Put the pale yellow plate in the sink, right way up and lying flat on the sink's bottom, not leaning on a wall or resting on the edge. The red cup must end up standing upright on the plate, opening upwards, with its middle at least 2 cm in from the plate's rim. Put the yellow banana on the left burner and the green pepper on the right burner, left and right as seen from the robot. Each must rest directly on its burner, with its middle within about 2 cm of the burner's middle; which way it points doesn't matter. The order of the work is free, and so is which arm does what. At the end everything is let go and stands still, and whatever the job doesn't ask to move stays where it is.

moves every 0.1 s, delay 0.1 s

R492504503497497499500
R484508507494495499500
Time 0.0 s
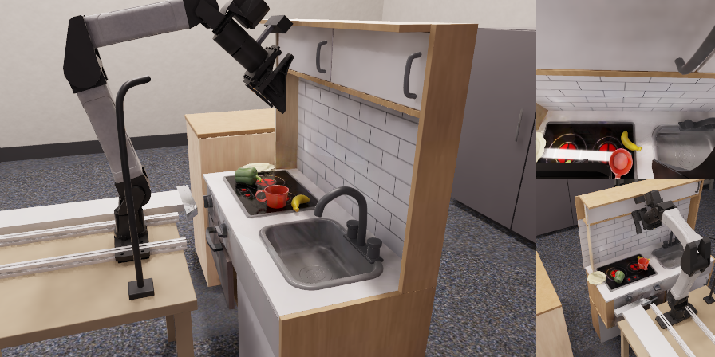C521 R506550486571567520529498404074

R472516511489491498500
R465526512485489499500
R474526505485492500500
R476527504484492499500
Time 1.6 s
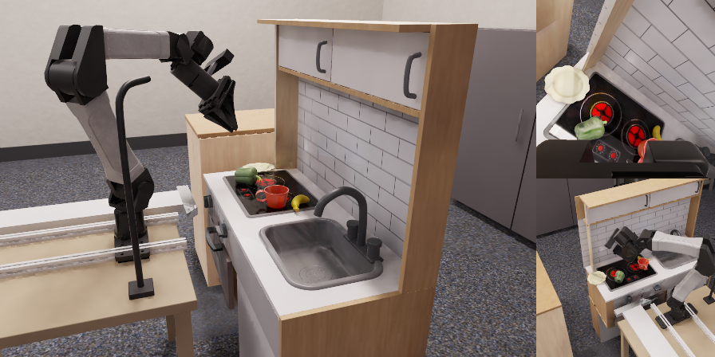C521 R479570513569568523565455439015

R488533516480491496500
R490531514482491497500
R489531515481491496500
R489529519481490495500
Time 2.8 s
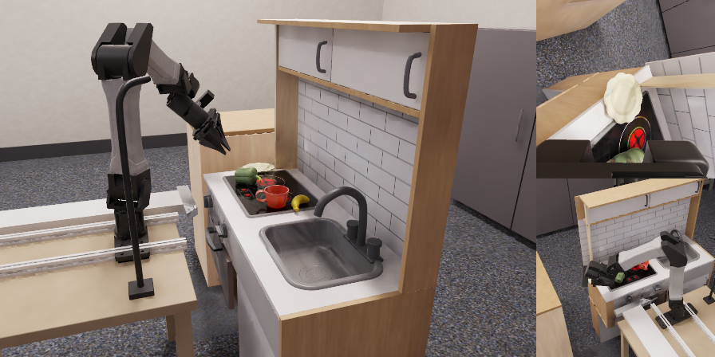C521 R472591537570569517571431485015

R512519522484488496500
R512518520485489496500
R510520510486492497500
R509520505489494497500
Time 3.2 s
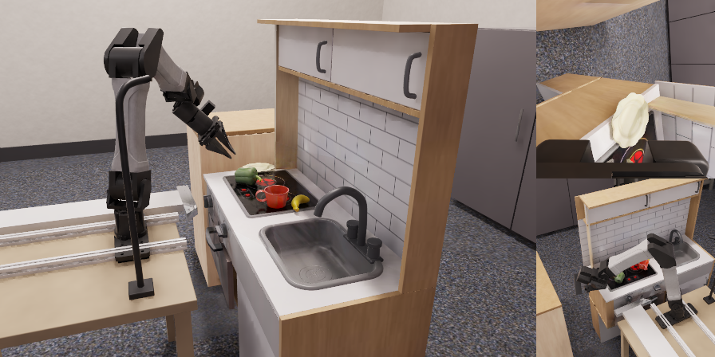C521 R475597545570569516570428501015

R508520502491496498500
R507519499491497498500
R506517496491498499500
R507516495493499499500
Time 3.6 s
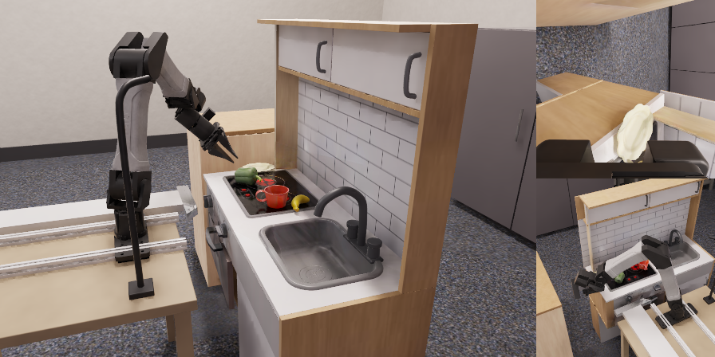C521 R476601548571569517569428508015

R507515495494499499500
R507516494495500499500
R507519492494500500500
R505519490493500500500
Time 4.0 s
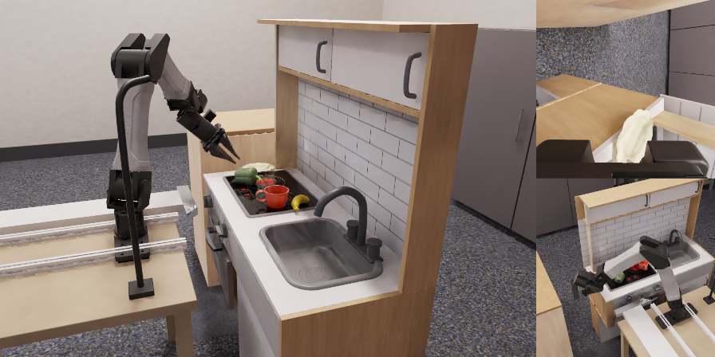C521 R478602550571568518568427508015

R504518490493500500500
R503517491494500500500
R502516490494500500500
R502516489493500501500
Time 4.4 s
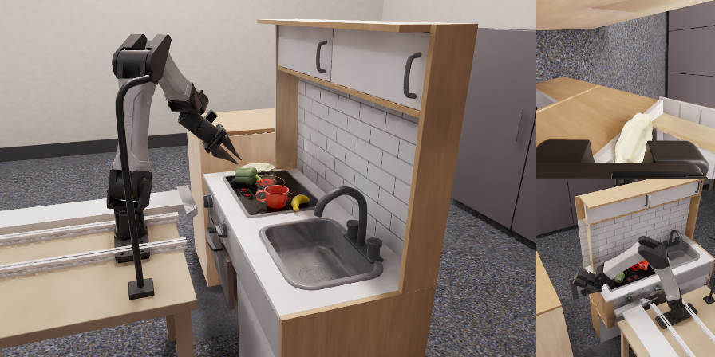C521 R479602551572567519567426507015

R502516487492500501500
R502516488492500501500
R502516488493500501500
R501516488493500501500
R501514489494500501500
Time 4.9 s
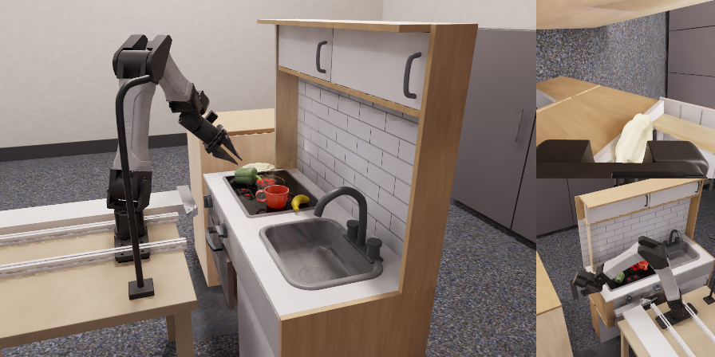C521 R479603550572567518567426508015

R500509492496500500500
R500504496
hold
hold
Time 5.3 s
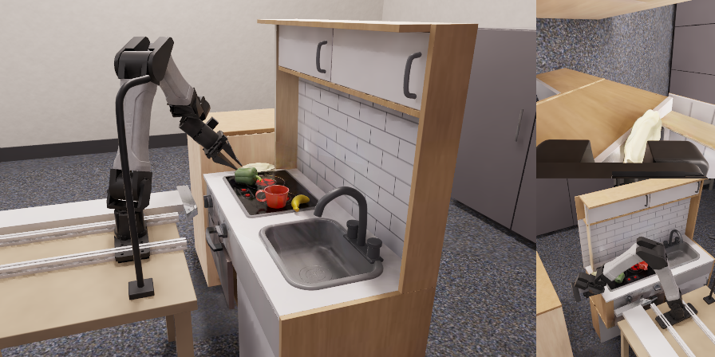C521 R479606548571569515568427512015

hold
R503499500
R506498500
R506498500
R507500501
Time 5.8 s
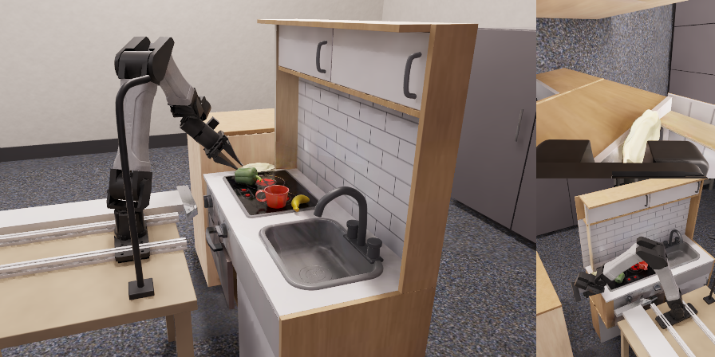C521 R480606547571568515567427512015

R507501503
R507501503
R507501503
R505500504
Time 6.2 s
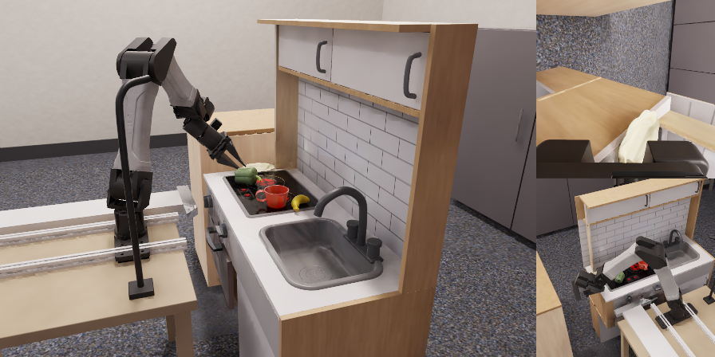C521 R482607547572568514567427512015

R504500504
R502500504
R502500504
R501500504
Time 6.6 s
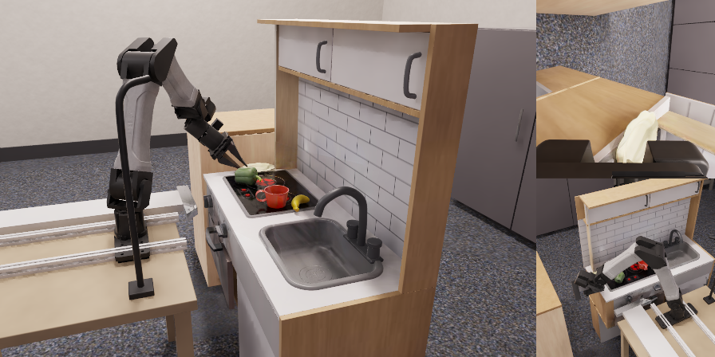C521 R483607547572568514567426512015

R501500504
R501500504
R501500504
R501500504
R501500504
R500500504
R500500503
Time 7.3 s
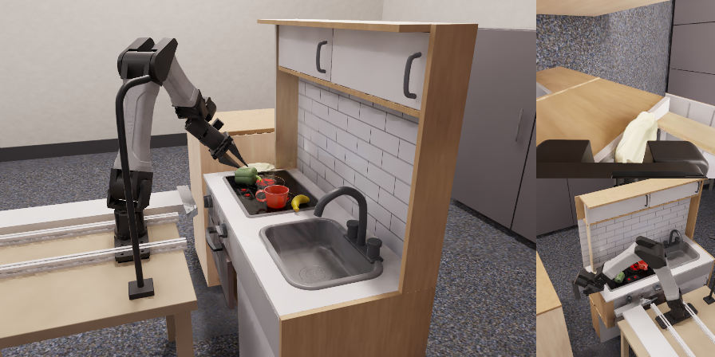C521 R484607547572568514567427512015

R500500503
R499499502
R499500502
hold
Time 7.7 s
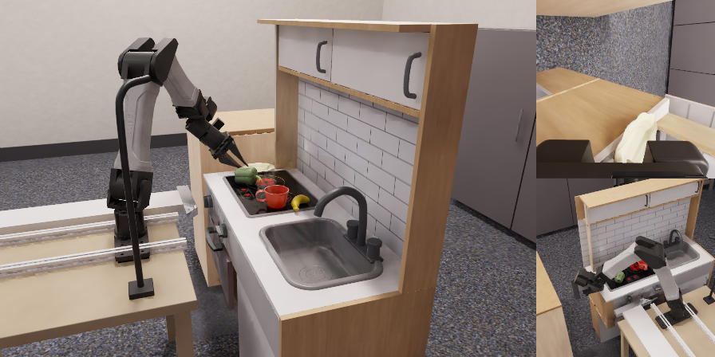C521 R484607548572568514567427512015

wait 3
R500501501
R500502501
R500503501
R500504500500500500495
R500505500500500500495
R500505500499500500495
R500504498
R500504498499500499495
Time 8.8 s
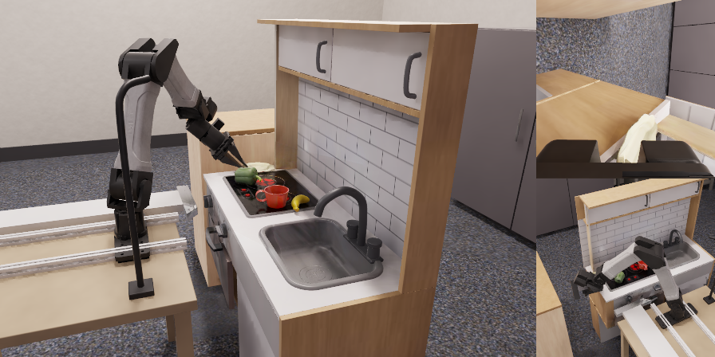C521 R484607549572568515567427512009

R500504498499500499495
R501495500500501499495
R501486502502501499505
R501473501
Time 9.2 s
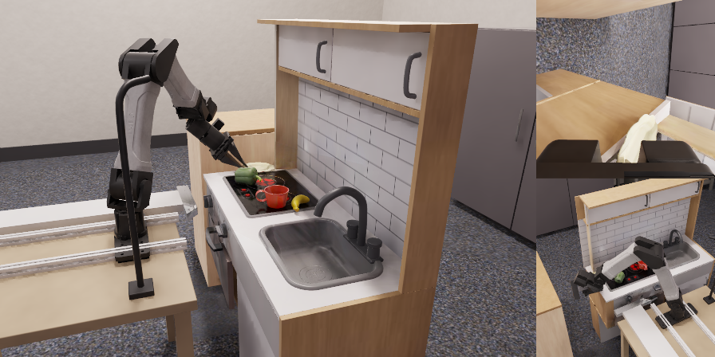C521 R484607549571568515567427511008

R501463499
R501451498
R501442496503500498505
R501448497503500497500
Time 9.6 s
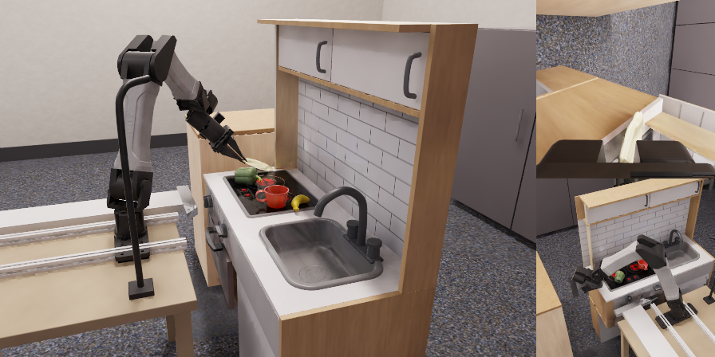C521 R484601549570570513569429514003

R501458497503501497505
R501471495502501497500
R501479494502501497500
R501481495502501497500
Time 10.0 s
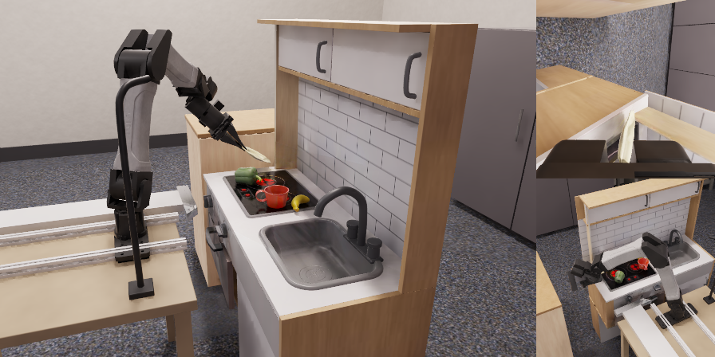C521 R484593549570570513569429514002

R501481495502501497500
R501481495503501496500
R502481496503501496500
R502483496502501496500
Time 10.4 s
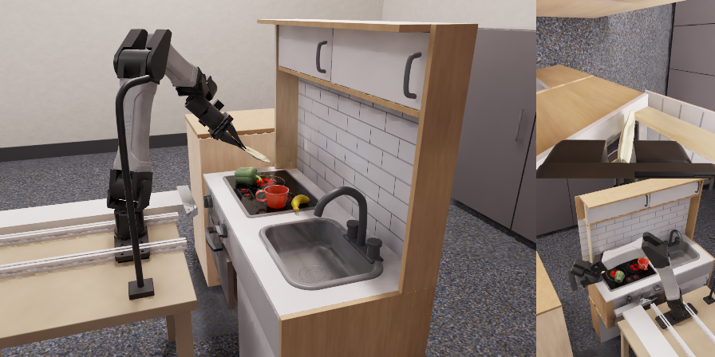C521 R483592549570570514569429513002

R502488496501501497500
R501495496
R501499498
R500500498
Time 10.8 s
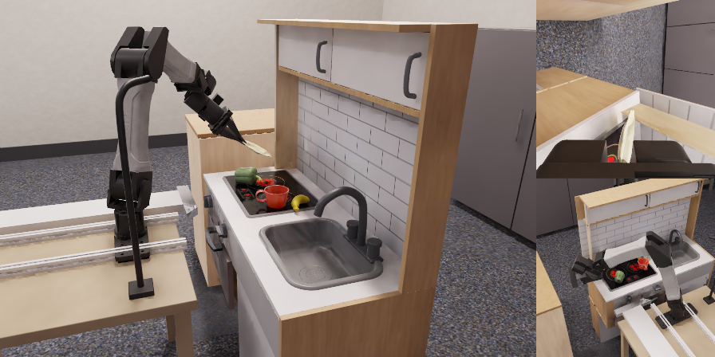C521 R484588548572568515567427511002

hold
hold
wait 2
R500498487
R501495474499501502500
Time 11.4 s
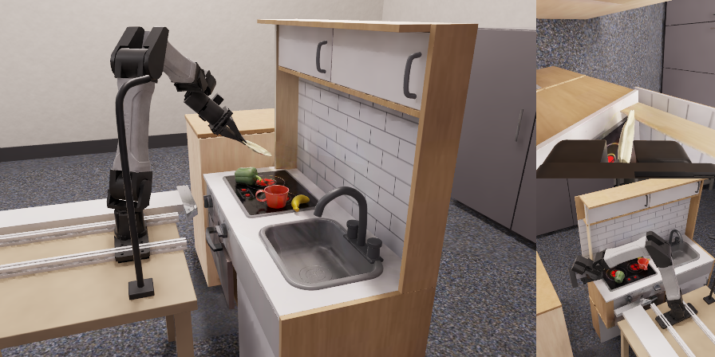C521 R484588548572568514567427511002

R502494462499502503500
R503495458499502503500
R501500458498501504500
R501503459497500505500
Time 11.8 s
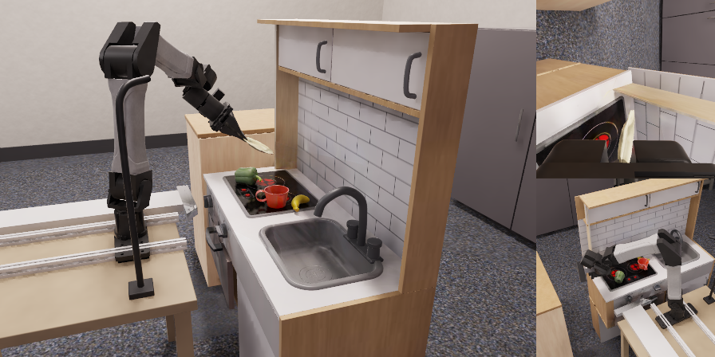C521 R485582536573567513567426508002

R502504459497500506500
R503505458497500506500
R501507472498499506500
R503509473498498506500
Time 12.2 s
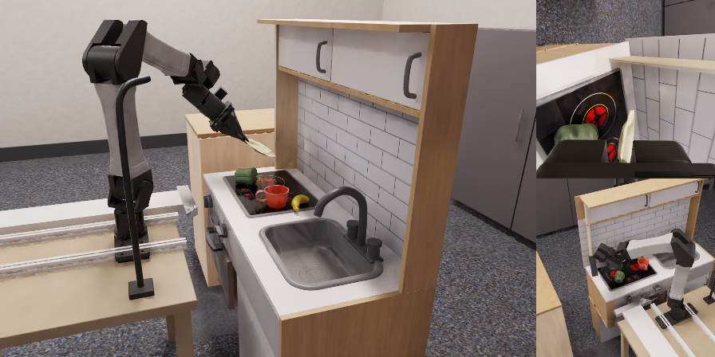C521 R487580522572569510569428505002

R505512470497498506500
R507512461497499506500
R505510475498498505500
R505510476498498505500
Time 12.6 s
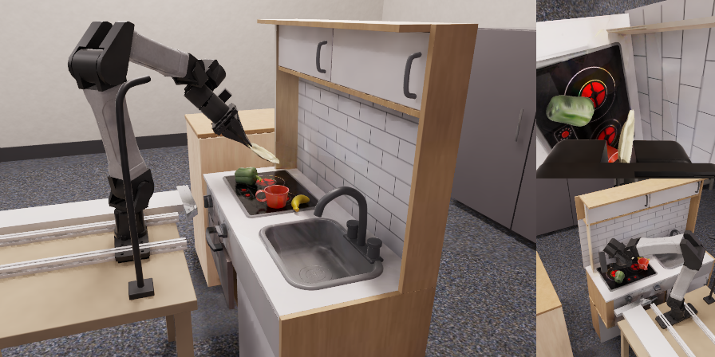C521 R490579510570571508571430504002

R507512473498498506500
R510513464498499506500
R507511477499497505500
R506511479499496505500
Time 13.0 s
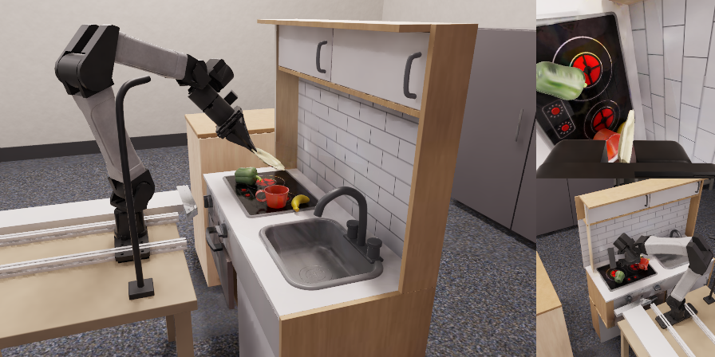C521 R493579499568573505573431502002

R507513475499496506500
R510513466498498506500
R507511478499496505500
R507511480499495505500
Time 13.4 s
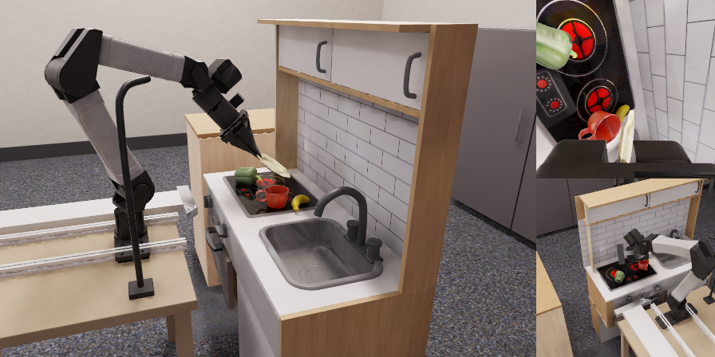C521 R496579487567574503574433501002

R509512476499495506500
R511512467499497506500
R507512480499496505500
R509513482500495505500
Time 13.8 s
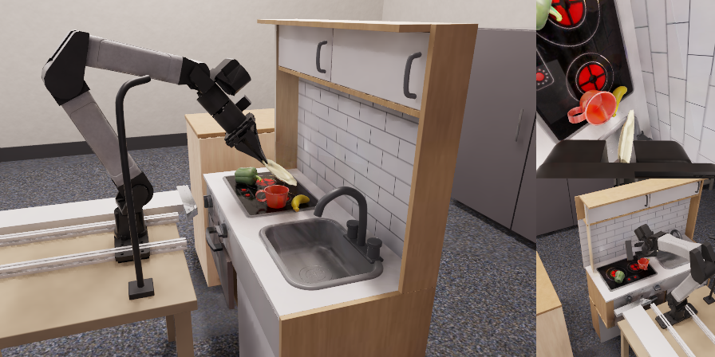C521 R499579476565576500576435499002

R512515479500495506500
R516516469499497507500
R516523471499496508500
R518529474500495508500
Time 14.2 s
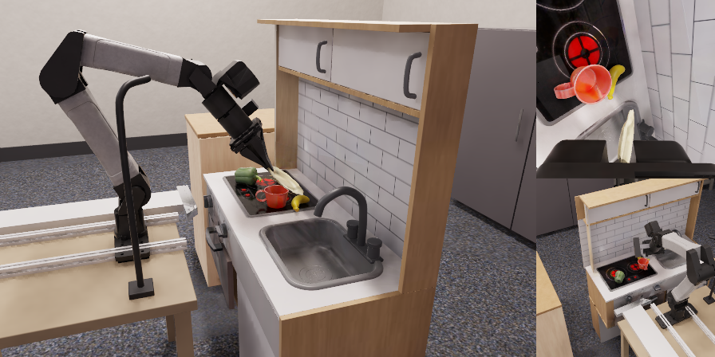C521 R503581465563578498578437498002

R518532476501495507500
R512528487501494506500
R512531488501495507500
R516533485501496506500
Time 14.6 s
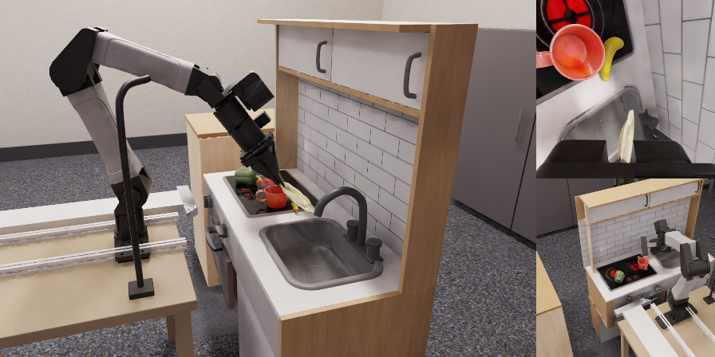C521 R508585455561579497579439498002

R520536477501498506500
R517542478502498507500
R514545481502497507500
R510542486502497507500
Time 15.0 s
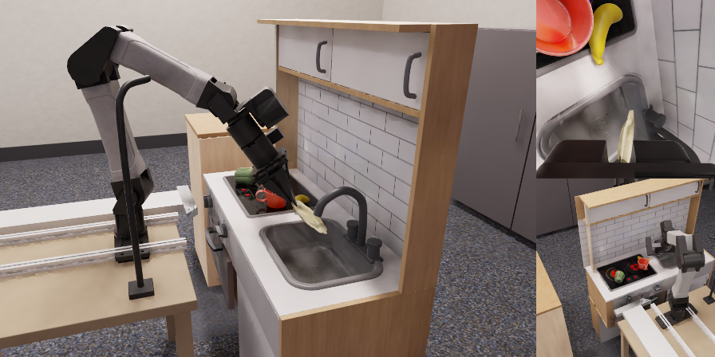C521 R515593447558581495581441497002

R504544493502496507500
R501546497502497507500
R498539501503497507500
R496535503503497510500
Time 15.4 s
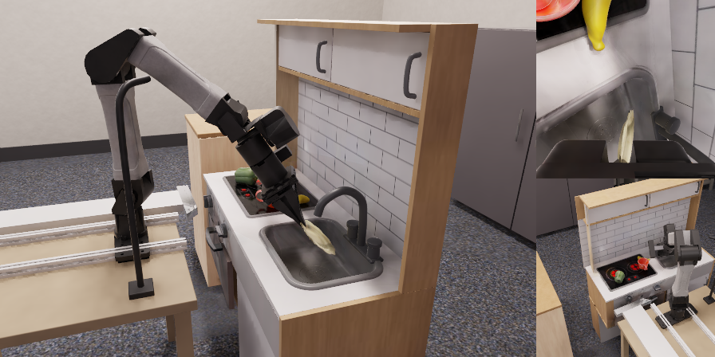C521 R518602442556583496583444498002

R497530505503497511500
R495531505502498515500
R496527504502498517500
R500520503502498513500
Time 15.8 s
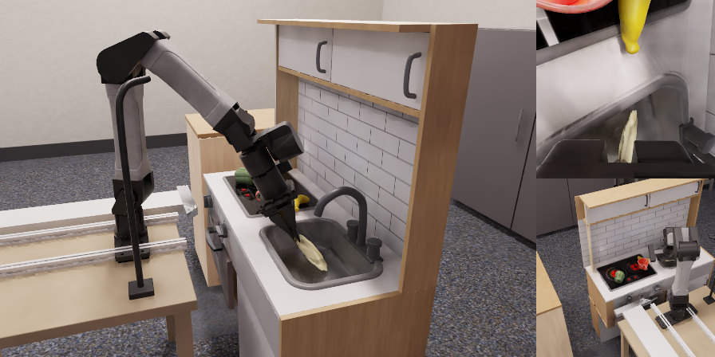C521 R515609443546589497589454498002

R497524504502499514500
R493528505502499515500
R492529504502499516500
R491529504502499515500
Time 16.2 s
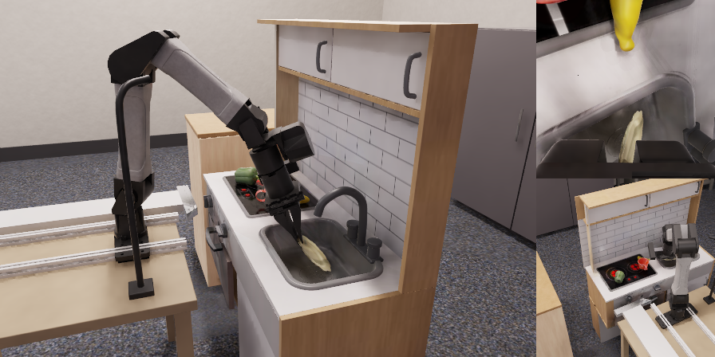C521 R516610442537593497593463498004

R491528505503499514505
R490529505503499514500
R490527505503499512500
R489526505503499509500
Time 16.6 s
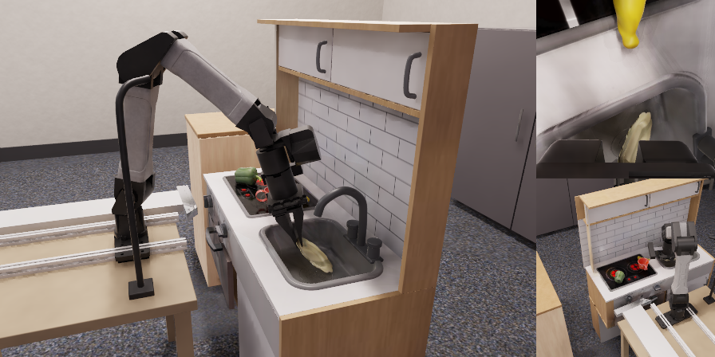C521 R516612441530595496595470498005

R489525506503499508514
R489525506503499508512
R489524506503499508508
R490521506503499507500
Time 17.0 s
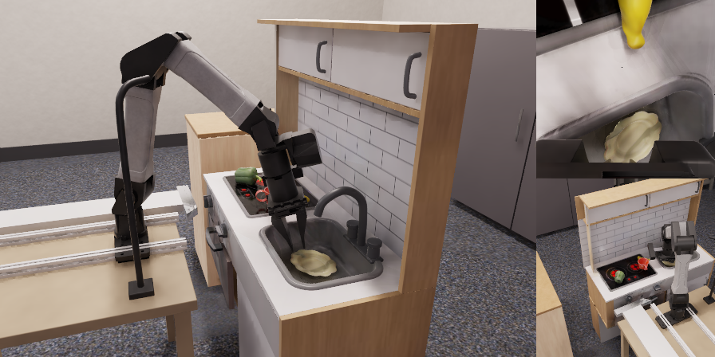C521 R515613441528596496596472498018

R491519506503499506500
R492516505502499505500
R495509504502499503500
R499503503
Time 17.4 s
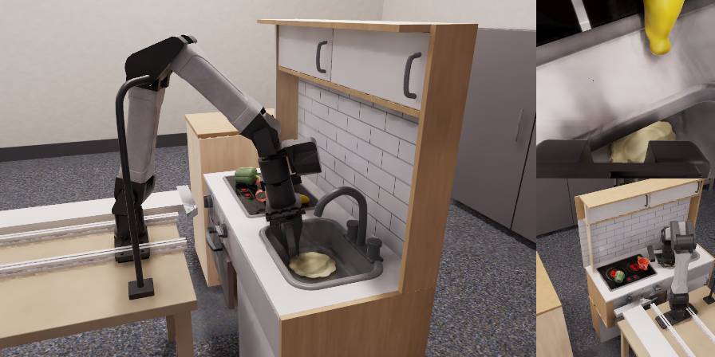C521 R513618442523597498597477498016

R500501502
hold
hold
hold
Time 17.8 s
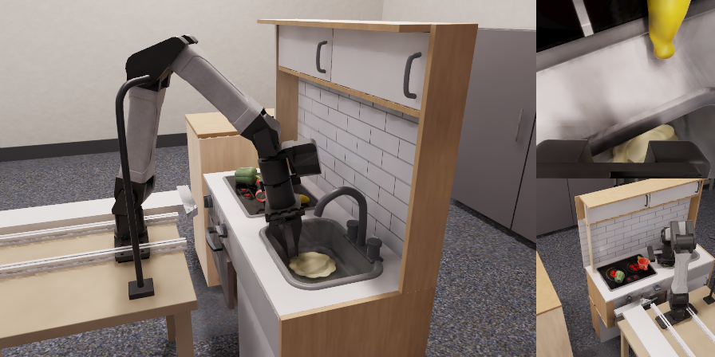C521 R513618443523597499597477498016

R503488499499500498500
R506476499499500496500
R506463498499500495500
R509450498499501493500
R513439502499503490500
